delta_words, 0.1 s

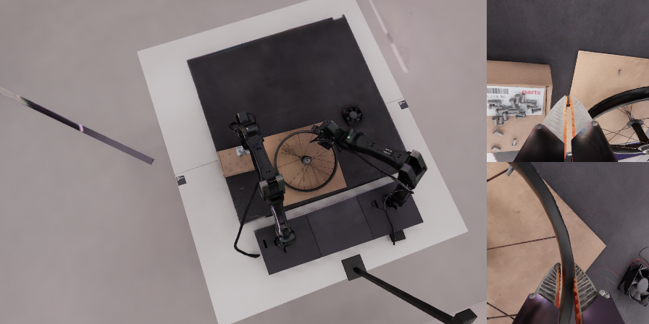R 385 1198 362, -14 92 38, 51 -26 82, 14. L 47 1187 323, 18 98 8, 90 -19 38, 4. Camera 1303, 0 98 19, 100 0 0

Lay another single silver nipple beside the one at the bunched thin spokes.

R left 2 up 1 tipaway 0 close 4 L right 35 up 14 away 17 tipaway 1 ccw 8 tipright 5 close 4
